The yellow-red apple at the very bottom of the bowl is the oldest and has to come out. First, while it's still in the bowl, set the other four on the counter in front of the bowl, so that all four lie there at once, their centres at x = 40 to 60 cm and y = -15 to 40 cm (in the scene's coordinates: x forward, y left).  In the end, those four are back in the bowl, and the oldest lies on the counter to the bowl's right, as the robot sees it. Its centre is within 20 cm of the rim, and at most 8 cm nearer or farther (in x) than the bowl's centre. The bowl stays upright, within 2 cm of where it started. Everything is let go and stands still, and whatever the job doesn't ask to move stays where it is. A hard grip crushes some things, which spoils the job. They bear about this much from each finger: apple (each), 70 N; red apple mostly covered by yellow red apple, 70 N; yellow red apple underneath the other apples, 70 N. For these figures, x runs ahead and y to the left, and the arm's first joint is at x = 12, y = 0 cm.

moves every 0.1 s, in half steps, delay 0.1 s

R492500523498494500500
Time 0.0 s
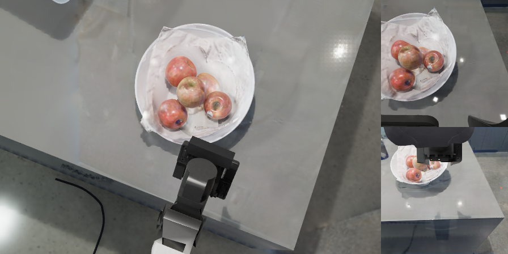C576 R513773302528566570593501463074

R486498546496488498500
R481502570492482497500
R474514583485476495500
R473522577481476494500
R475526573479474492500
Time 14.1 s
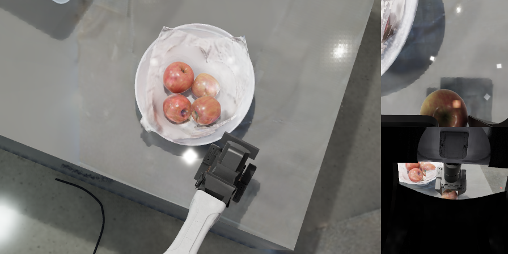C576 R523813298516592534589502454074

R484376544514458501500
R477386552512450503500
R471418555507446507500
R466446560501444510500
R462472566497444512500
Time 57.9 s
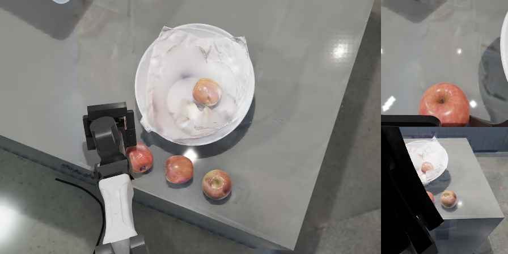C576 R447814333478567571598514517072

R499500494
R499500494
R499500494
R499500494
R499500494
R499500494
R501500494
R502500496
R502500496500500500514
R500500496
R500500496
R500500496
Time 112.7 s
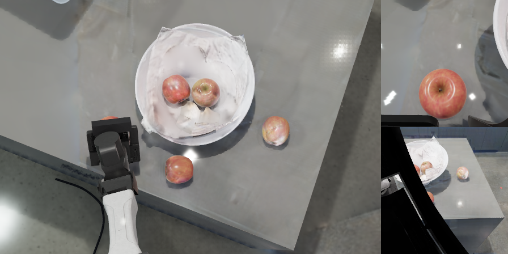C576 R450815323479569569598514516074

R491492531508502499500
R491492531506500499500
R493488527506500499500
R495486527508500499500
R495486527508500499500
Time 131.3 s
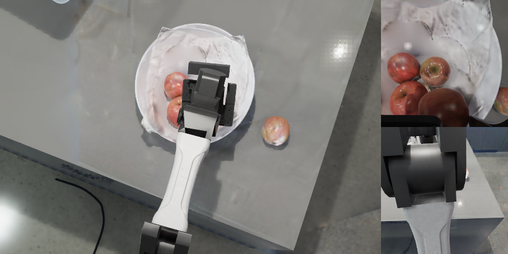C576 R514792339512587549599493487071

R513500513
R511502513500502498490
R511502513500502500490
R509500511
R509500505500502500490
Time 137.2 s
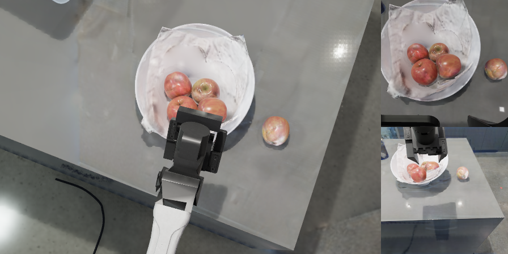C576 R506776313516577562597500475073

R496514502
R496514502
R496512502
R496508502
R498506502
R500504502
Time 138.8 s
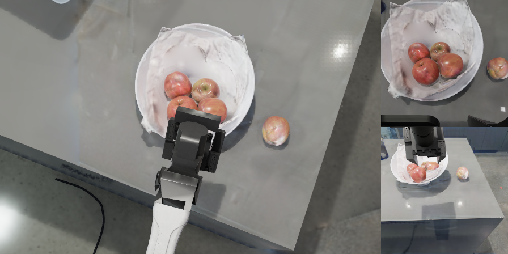C576 R505777314515577562597501475073

hold
hold
hold
hold
hold
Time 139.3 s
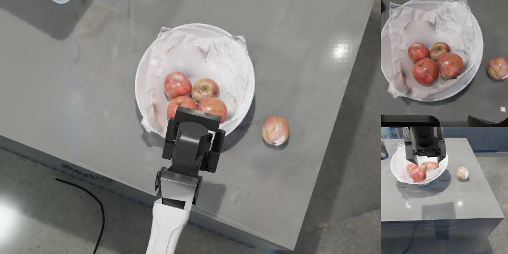C576 R505777314515577562597501475073

done
